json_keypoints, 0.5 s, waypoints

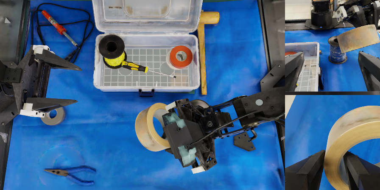R -149 -50 160, -27 57 -78, 93 36 -5, 21. L -23 160 237, -7 -100 -2, -100 7 -1, 63. Camera -140 10 678, 21 0 -98, 1 -100 0
{"right": {"points": [-116.8, -118.7, 253.5, -167.5, -57.5, 161.3, -129.7, -42.6, 159.3]}, "left": {"points": [-14.6, 279.7, 239.6, -64.3, 162.9, 236.9, 18.1, 157.1, 237.6]}}

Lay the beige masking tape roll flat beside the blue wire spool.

{"right": {"points": [-143.7, -59.2, 205.8, -162.6, -59.6, 86.9, -143.9, -52.7, 85.6]}, "left": {"points": [-14.6, 279.6, 239.5, -64.5, 162.8, 236.7, 18.3, 157.0, 237.4]}}
